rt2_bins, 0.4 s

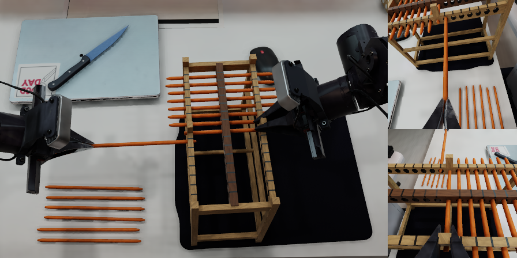R 359 -134 201, -2 86 -51, 100 1 -1, 12. L 341 156 191, 9 -82 -56, -99 1 -17, 5. Camera 0 2 830, 49 -3 -87, -6 -100 1

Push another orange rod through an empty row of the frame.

0 128 128 128 128 128 128 255 128 99 128 131 126 129 255
